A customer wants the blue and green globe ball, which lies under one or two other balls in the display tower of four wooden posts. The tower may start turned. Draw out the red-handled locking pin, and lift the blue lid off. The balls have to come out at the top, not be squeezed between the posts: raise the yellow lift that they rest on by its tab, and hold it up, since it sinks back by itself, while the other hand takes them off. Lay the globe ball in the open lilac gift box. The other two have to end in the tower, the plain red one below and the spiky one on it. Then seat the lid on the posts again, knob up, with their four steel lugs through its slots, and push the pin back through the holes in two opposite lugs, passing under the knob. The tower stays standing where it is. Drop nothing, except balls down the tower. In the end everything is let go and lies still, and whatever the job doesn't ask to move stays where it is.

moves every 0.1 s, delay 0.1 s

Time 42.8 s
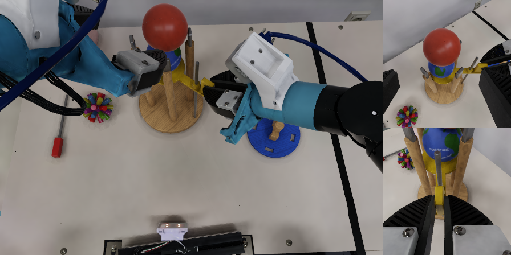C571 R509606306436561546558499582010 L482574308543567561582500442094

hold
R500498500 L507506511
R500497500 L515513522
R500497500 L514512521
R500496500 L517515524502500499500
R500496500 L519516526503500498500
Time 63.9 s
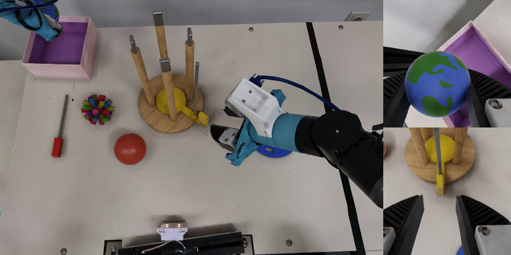C571 R517632300446574540559499581040 L419624360498584553573538443054

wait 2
L501512502497501500490
L501524504494501500490
L501536505491501500490
L501541502489501500490
L501538500490500500490
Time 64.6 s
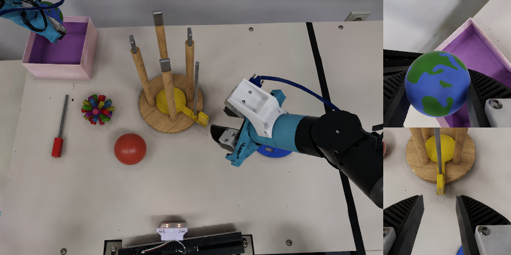C571 R517632300446574540558499581040 L419632362498588548572534440054

L501524499493500500490
L500518500496500500490
L500516500
L501516500497500500490
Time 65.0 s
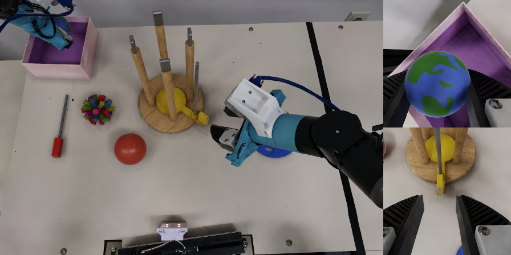C571 R517632300446574540558499581040 L419639361499590543572531438054

L501517500
L500516500
L500514500
L500513501
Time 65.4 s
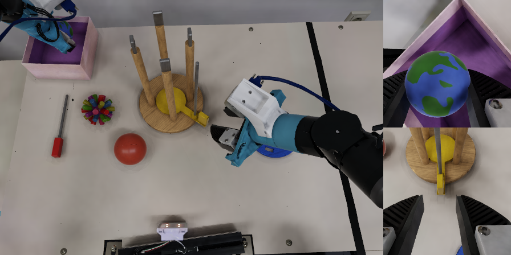C571 R517632300446574540558499581040 L419642361499591542572530437054

L500514500
L500514500
L500512499
L501510499
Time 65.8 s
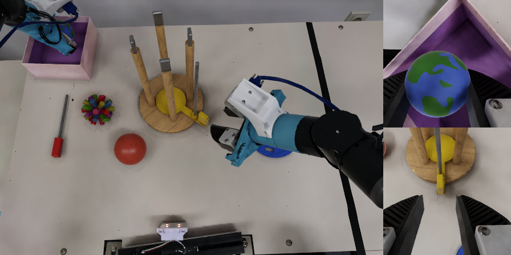C571 R517632300446574540558499581040 L419645362498591542572530437054

L501508499498500499516
L501507500498500499516
L501506500499500500513
L500504499
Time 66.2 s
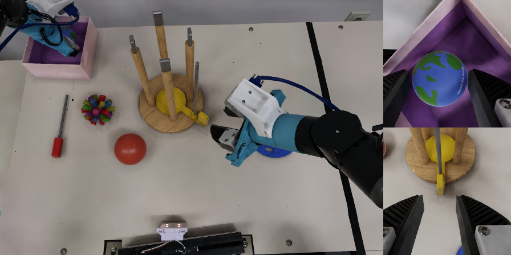C571 R517632300446574540558499581040 L419646362498591542572530437068

L500503499
L500503499
L500503499
L501502499
L500502499
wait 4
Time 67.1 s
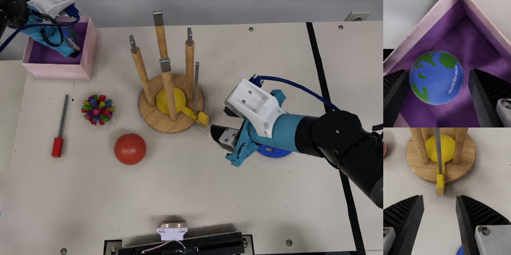C571 R517632300446574540558499581040 L419647361498591541572530437068

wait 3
L500484499502500500500
L500468498505500500500
L502449494507499499500
L504434491509498499500
L512437477508496496500
L519448463504494494500
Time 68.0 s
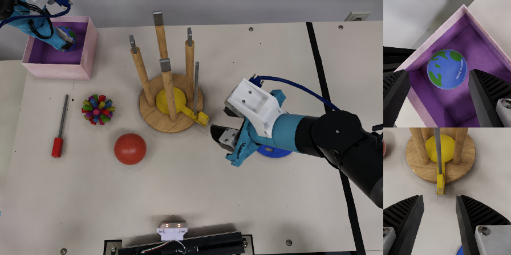C571 R517632300446574540558499581040 L419630359498587549574534442068

L526467458501495493526
L528479461500496494526
L527485463500496494515
L519489475501497496500
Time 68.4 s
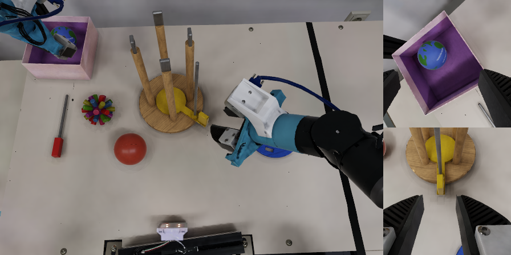C571 R517632300446574540558499581040 L427622345501588547580528446094

L519489475502498496500
L520489472502498496500
L524489466501497495500
L519489475501498496500
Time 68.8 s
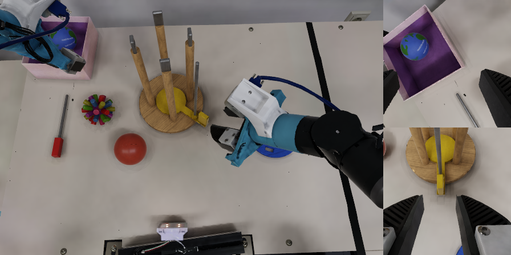C571 R517632300446574540558499581040 L433620334504588547583524449094

L519490475501499495500
L520492472501499495500
L524493465501499495500
L521493474501499495500
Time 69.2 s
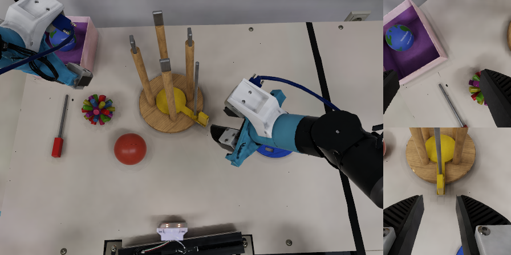C571 R517632300446574540558499581040 L439619325506588547585520451094

L521493474501499495500
L522494472501499495500
L525496466500500495500
L519496474500500496500
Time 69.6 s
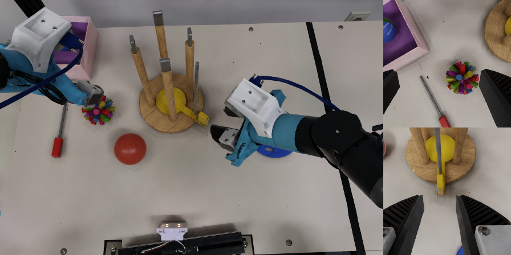C571 R517632300446574540558499581040 L446618315510588546587515452094

L519497474500501496500
L521498471500501495500
L524499465500501495500
L519498474500501496500
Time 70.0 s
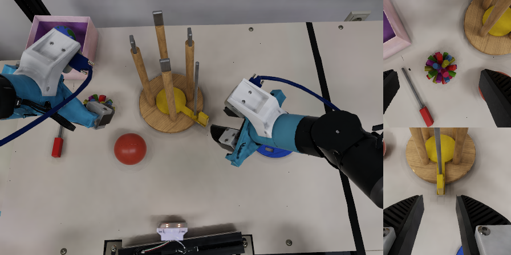C571 R517632300446574540558499581040 L452619304514589544587510452094

L520501475500502496500
L521503473500502495500
L522505470499503495500
L519504476499502496500
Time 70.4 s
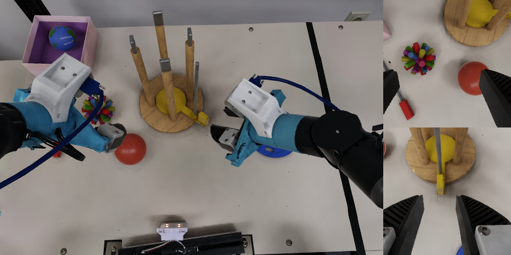C571 R517632300446574540558499581040 L458621295519589542586506450094

L516505482500502496500
L514506486500501496500
L513506489500501497500
L512505491500501497500
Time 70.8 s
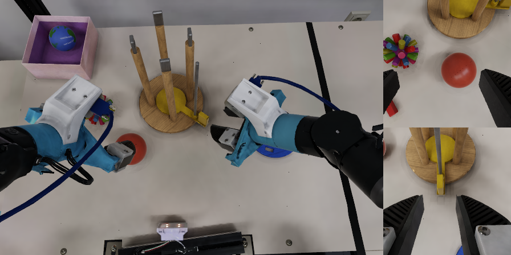C571 R517632300446574540558499581040 L462624289521589540586503449094

L510503493501501497500
L508502494
L508501494501500497500
L507500496
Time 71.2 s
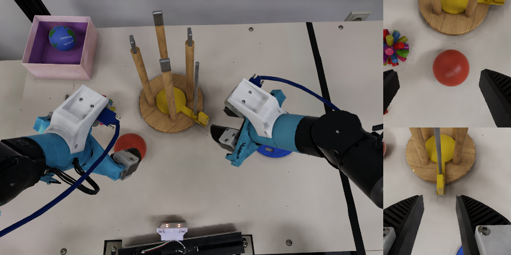C571 R517632300446574540558499581040 L464627287523589540586501449094

L507501497
L506502498
L505501499
L504499500
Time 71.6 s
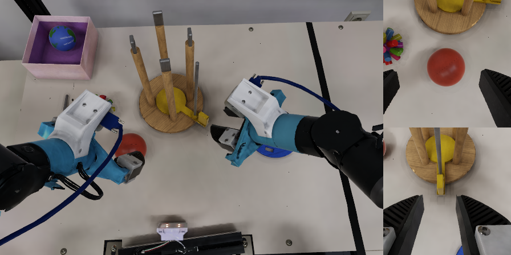C571 R517632300446574540558499581040 L466628286524589540586499450094

L503498500
L503498500
L502498500
L502497501
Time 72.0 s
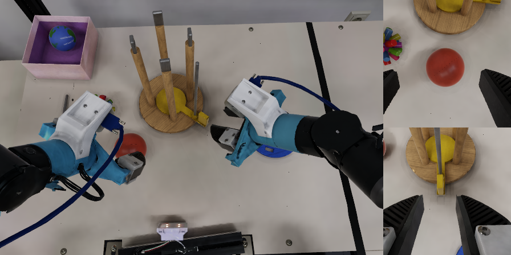C571 R517632300446574540558499581040 L466628286524588540586500449094

L502498501
L502498500
L501498501
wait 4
L502506502
L504514504499500500500
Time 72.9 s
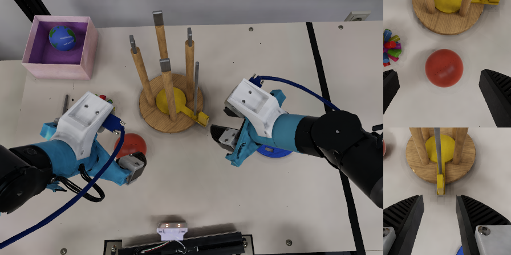C571 R517632300446574540558499581040 L466628286525588541586500449094

L505525505
L505534504
L505538504
L505538504499501500500
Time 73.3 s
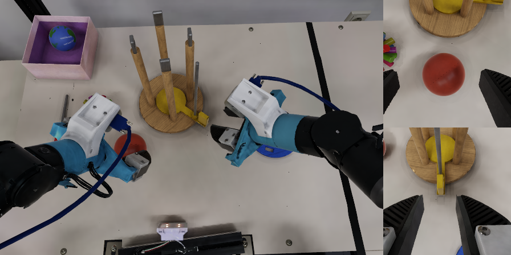C571 R517632300446574540558499581040 L468636288525588541586500449094

L505536504
L505535504
L504528502
L502521501
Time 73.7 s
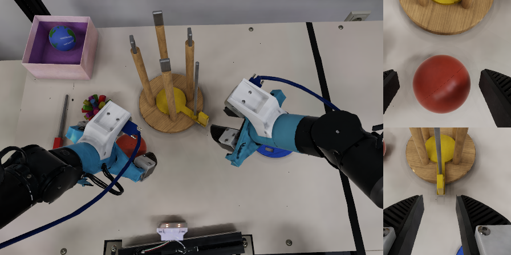C571 R517632300446574540558499581040 L470646290525587541585500447094

L500513499
L500509498
L499507497497499500460
L499506496497499500460
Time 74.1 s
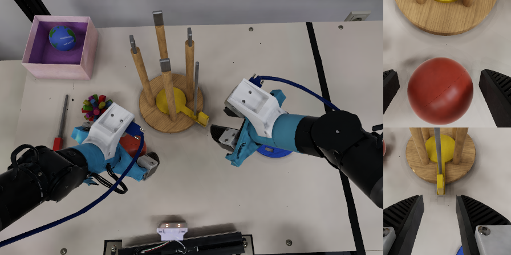C571 R517632300446574540558499581040 L470647291526587542585500447088

L498496496497499500460
L498486496497499500460
L498472497498499500460
L499460499499499500460
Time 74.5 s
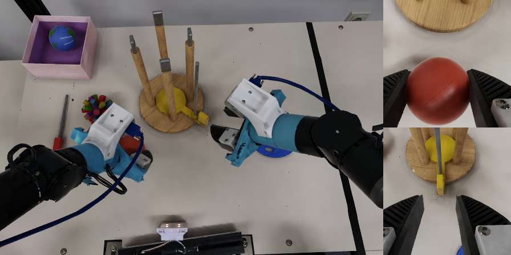C571 R517632300446574540558499581040 L470644290526588540585500447062

L500467500499499500460
L499479499
L498491498
L497496499
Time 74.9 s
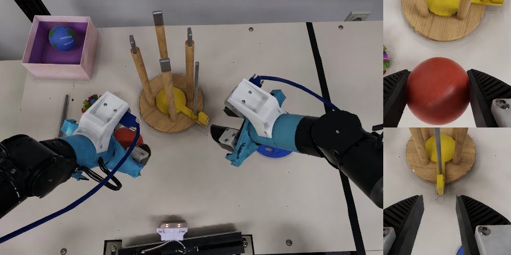C571 R517632300446574540558499581040 L470636290526588540585499447062

L498497500
L499497501
L499497500
L499497500
L499497500
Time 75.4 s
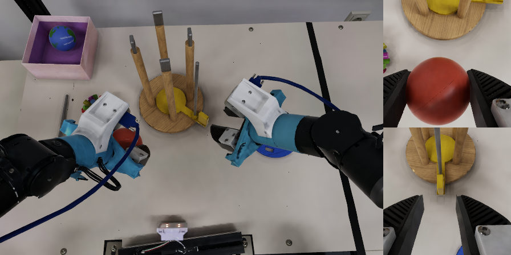C571 R517632300446574540558499581040 L470636290526588539585499447062

hold
hold
hold
hold
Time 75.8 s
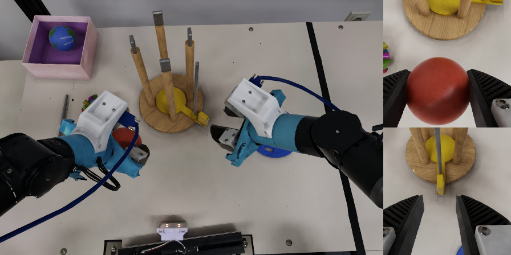C571 R517632300446574540558499581040 L470635290525588539585499448062

L500484501502500499490
L501466502504500497490
L502447503506501496490
L504436505507501496490
L506433508507502496490
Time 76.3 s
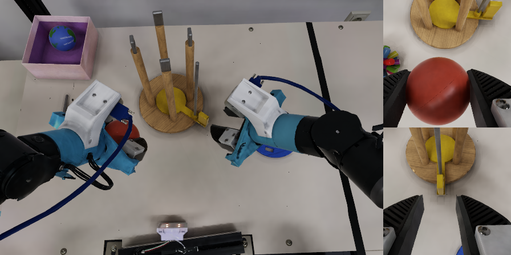C571 R517632300446574540558499581040 L471623291528585544585499447062

L507433510507502496490
L511435514507502496490
L514437518506502496490
L519443526506502496490
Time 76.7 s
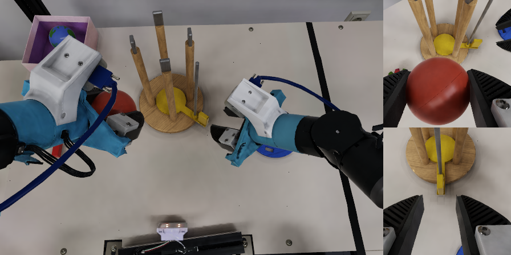C571 R517632300446574540558499581040 L474595297534578553584499446062

L524450531506503496490
L525466533505503497490
L526477532504502497490
L526484532503502497490
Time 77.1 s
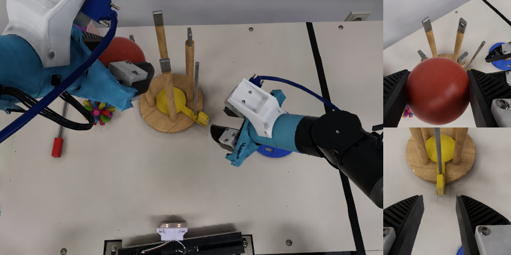C571 R517632300446574540558499581040 L481580308538572558583500445062

L519492522501502498490
L520499523501502497490
L523504526502502497490
L524506529503502497490
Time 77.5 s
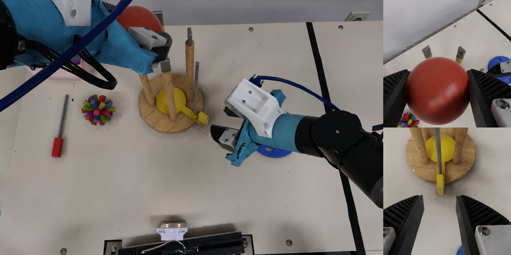C571 R517632300446574540558499581040 L487577316540569560583500444062

L521512525503502497490
L517516519502502497490
L513516514502501497490
L509518508
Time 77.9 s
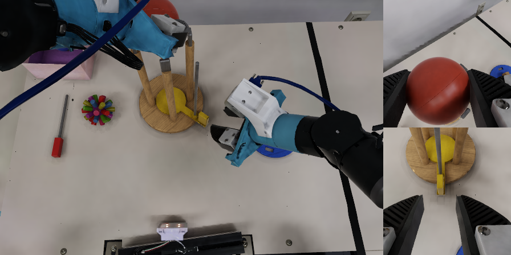C571 R517632300446574540558499581040 L492580322542567561582500443062

L506519505
L505517503
L504514502
L504513501
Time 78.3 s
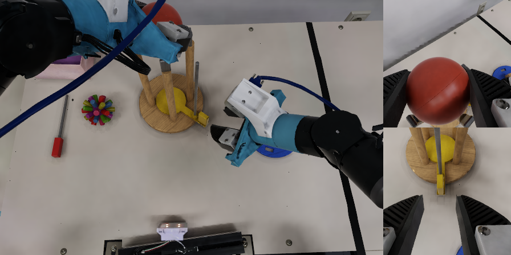C571 R517632300446574540558499581040 L492586324542567561583500444062

L504510501
L504508501
L504507501
L504505500
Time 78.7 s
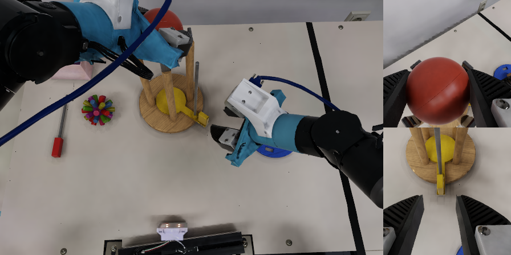C571 R517632300446574540558499581040 L493589324542567561583500444062

L503504500
L503502500500501499527
L503501500500501499527
L503500500500501499522
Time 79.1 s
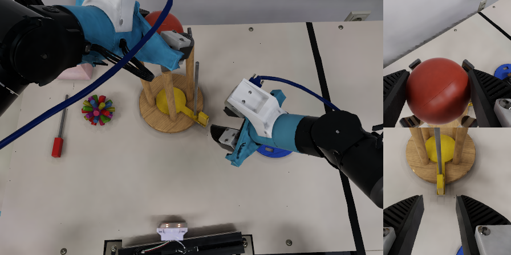C571 R517632300446574540558499581040 L493589324542567561582500443083

L503500500500501499505
L503500500
hold
hold
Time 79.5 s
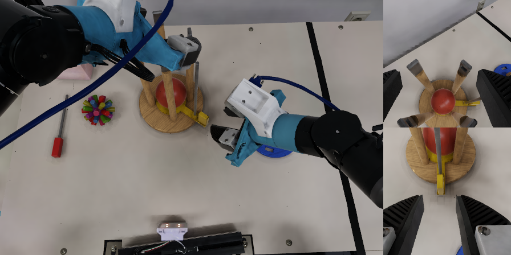C571 R517632300446574540558499581040 L493589324543567561582499443088

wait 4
L493492491
L485484481
L475486472498498501500
L468491467496497503500
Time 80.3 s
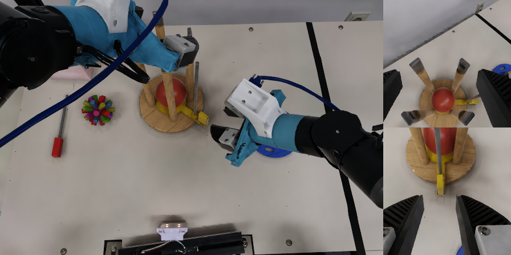C571 R517632300446574540558499581040 L490585320543566561582499443088

L469499470495497503500
L466512477494495504507
L463522482493493505507
L460528484492492506500
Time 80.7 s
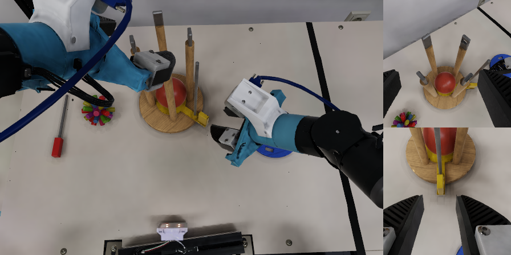C571 R517632300446574540558499581040 L481586312540569560584498446094

L470521488494494505500
L471522491494494504500
L469525494494493504500
L465531494494491504500
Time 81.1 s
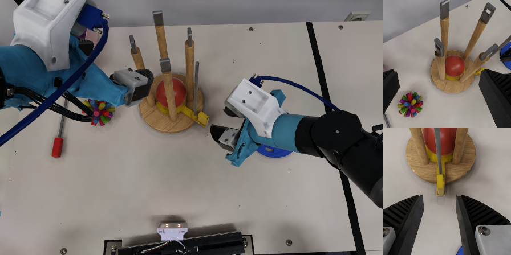C571 R517632300446574540558499581040 L471593309533575557588498452094

L472524495495493504500
L474524498496493503500
L473526500496492503500
L469532501495491504500
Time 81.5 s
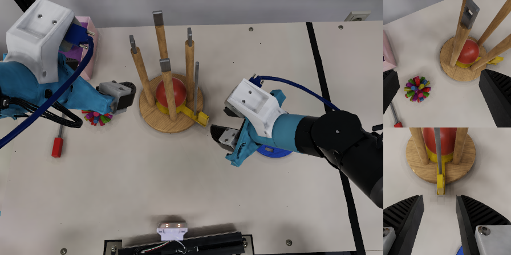C571 R517632300446574540558499581040 L463602308526579555591498460094

L476525500496493503500
L478527502496493503500
L479531503495493503500
L478535504494493503500
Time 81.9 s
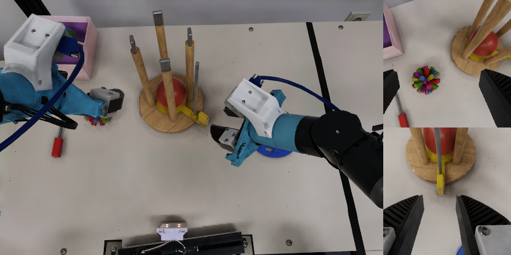C571 R517632300446574540558499581040 L456610308520582553594498467094

L481532503494494503500
L485528503495496503500
L490524502496497503500
L491521502497497502500
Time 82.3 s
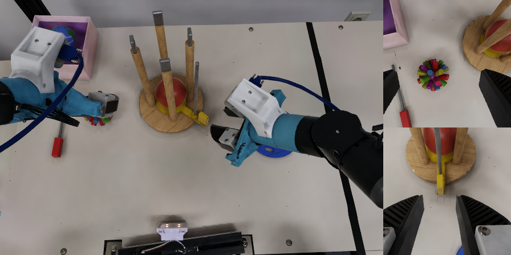C571 R517632300446574540558499581040 L451619309516585550596498472094

L493519501497498502500
L493516501497498502500
L494514500497498502500
L494514500497498502500
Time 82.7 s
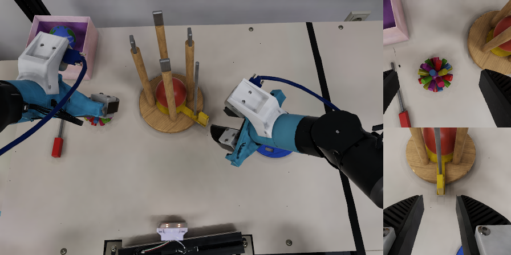C571 R517632300446574540558499581040 L450623310515586548596498474094

L494512499498499502500
L494512499498499502500
L495512499498499502500
L496510499
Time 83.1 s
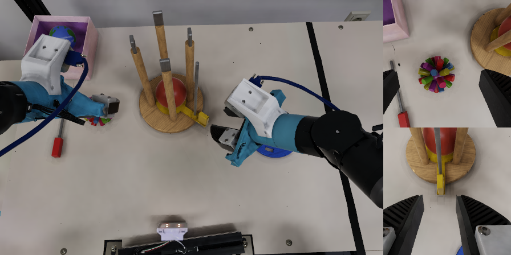C571 R517632300446574540558499581040 L450626311514587547597498475094

L496507499
L496505498
L496505498
L496505498
L496505498
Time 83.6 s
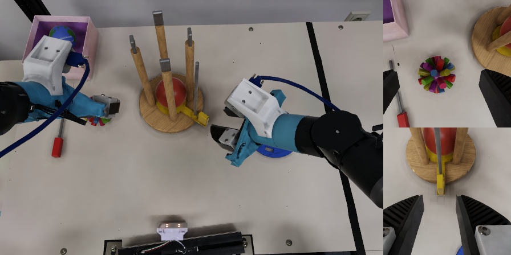C571 R517632300446574540558499581040 L450627311514587547597498475094

L497504498
L498503499
L499502499
hold
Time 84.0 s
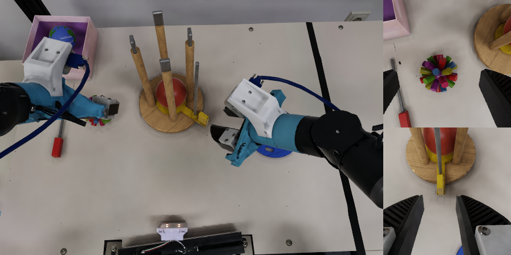C571 R517632300446574540558499581040 L449627310513588546597499475094

hold
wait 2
L499507501
L498515502
L498525504
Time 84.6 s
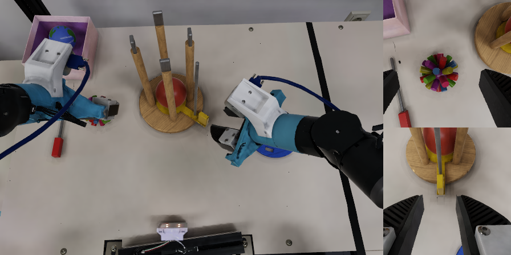C571 R517632300446574540558499581040 L448630310512588546597499476094

L499530506
L500532507
L502531507
L503529508501499499500
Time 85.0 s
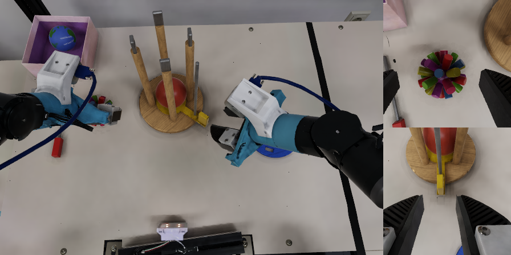C571 R517632300446574540558499581040 L447641311511589545597500476094

L503528508
L503520506
L503512504
L502504503501499499460
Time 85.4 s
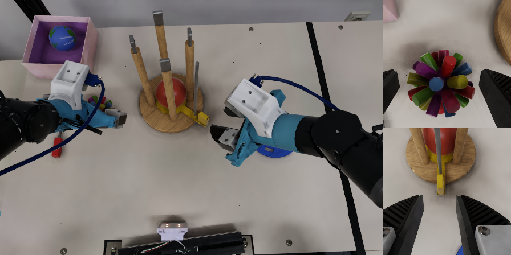C571 R517632300446574540558499581040 L447649313511589545597500476094

L502501502501499499460
L502500502501500499460
L502500501500500499460
L501499501500500500460
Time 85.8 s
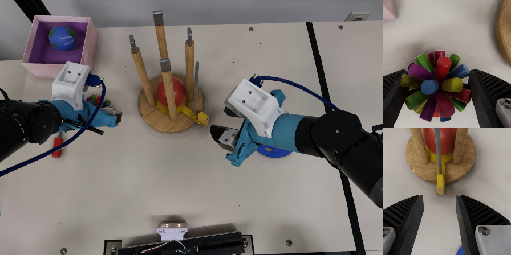C571 R517632300446574540558499581040 L448649313511588546597500477067

L501499501500500500460
L501499501500500500460
L501498501
L501498501
L500487501
L500475501
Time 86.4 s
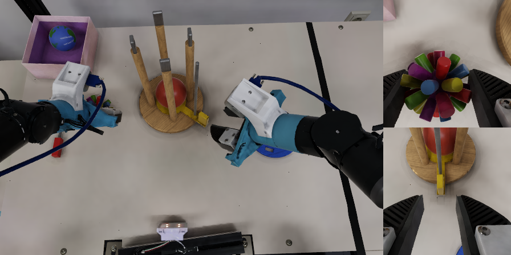C571 R517632300446574540558499581040 L448649313511589545597500477067

L500464500
L501455501
L500464502
L500476501
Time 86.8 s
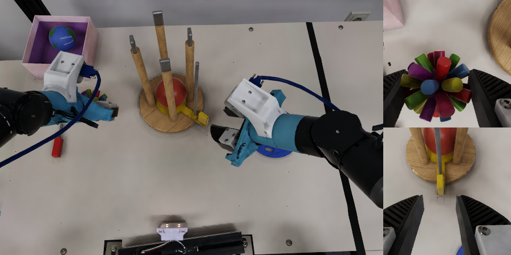C571 R517632300446574540558499581040 L448639313511589545597499477067

L500487500
L499492500
L500492501
L500492502
